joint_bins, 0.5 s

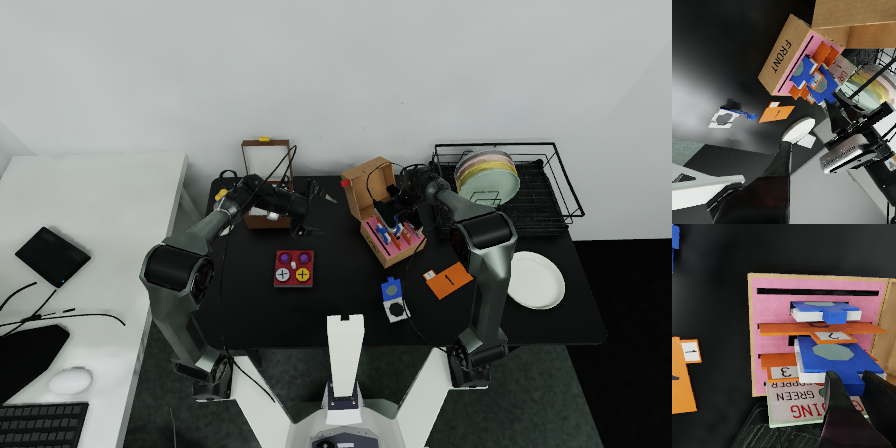R joints 15 114 -78 4 49 -106, 395 -184 152, 13 8 -99, 87 46 15, 15. L joints -19 103 -71 -56 51 -40, 343 24 266, 11 -73 -67, 73 -40 55, 77. Camera -167 10 1078, 51 -2 -86, -5 -100 -1

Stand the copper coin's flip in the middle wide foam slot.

128 130 130 125 123 131 0 128 128 128 128 128 128 199
